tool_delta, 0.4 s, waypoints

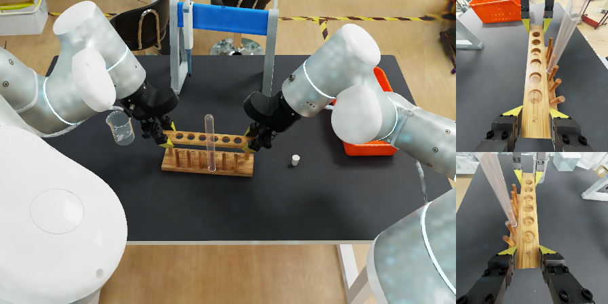R 51 754 637, -53 85 5, 10 0 100, 35. L -150 760 658, 42 91 -5, -10 -1 -99, 35. Camera 836, 0 78 63, 100 0 0

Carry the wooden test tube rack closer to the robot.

R498501503499499501525 L500498502501501500525
